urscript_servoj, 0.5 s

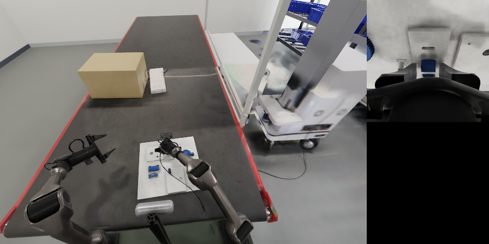R joints 37 143 -120 -18 54 41, 489 -2 30, 39 0 -92, -7 100 -2, 35. L joints 27 100 -64 -82 60 -29, 432 310 228, 73 -60 -34, -66 -47 -58, 85. Camera -122 -68 925, 69 -4 -72, -8 -100 -2
servoj([0.6431, 2.4944, -2.0933, -0.3142, 0.9371, 0.7210]) # right
rq_move(152) # right
servoj([0.4679, 1.7465, -1.1157, -1.4281, 1.0539, -0.5052]) # left
rq_move(2) # left

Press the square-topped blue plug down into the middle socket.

servoj([0.6319, 2.4460, -2.1169, -0.2979, 1.0054, 0.6957]) # right
rq_move(151) # right
rq_move(0) # left
